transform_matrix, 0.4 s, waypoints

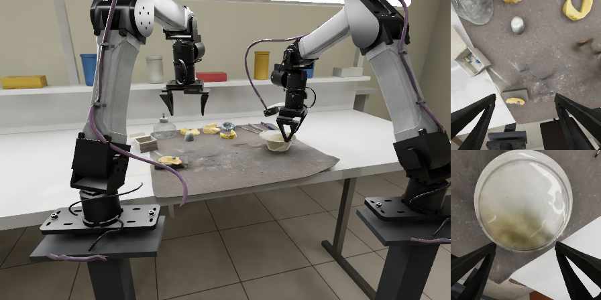R 391 -156 58, 2 1 -100, 86 -50 2, 89. L 382 174 138, 8 -1 -100, -9 -100 1, 88. Camera -441 113 337, 93 -6 -37, -7 -100 0
right matrix: 0.502 0.864 0.022 0.391 0.865 -0.502 0.008 -0.156 0.018 0.015 -1.000 0.058; gripper: 0.089
left matrix: 0.993 -0.088 0.081 0.382 -0.087 -0.996 -0.013 0.174 0.082 0.005 -0.997 0.138; gripper: 0.088

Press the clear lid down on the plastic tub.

right matrix: 0.499 0.866 -0.006 0.382 0.866 -0.499 0.001 -0.163 -0.002 -0.005 -1.000 0.107; gripper: 0.090
left gripper: 0.090
